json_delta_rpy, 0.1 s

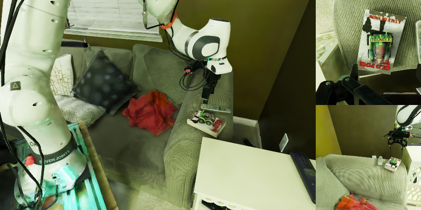R 646 -29 108, 5 2 -100, 88 47 5, 88. Camera 93 -498 565, 41 70 -58, 86 -52 -2

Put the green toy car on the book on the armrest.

{}
